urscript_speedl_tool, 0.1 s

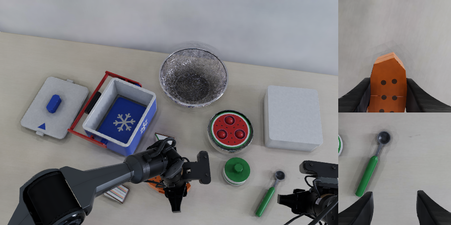R 326 816 186, 5 94 33, 99 1 -16, 46. L 23 900 244, 15 99 0, 7 -1 -100, 36. Camera 963, 0 89 46, 100 0 0

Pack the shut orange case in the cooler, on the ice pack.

speedl(in_tool([0.000, 0.000, 0.000, 0.00, 0.00, 0.00]), a=5) # right
rq_move(139) # right
speedl(in_tool([-0.021, -0.154, -0.166, 0.03, 0.22, -0.68]), a=5) # left
rq_move(181) # left
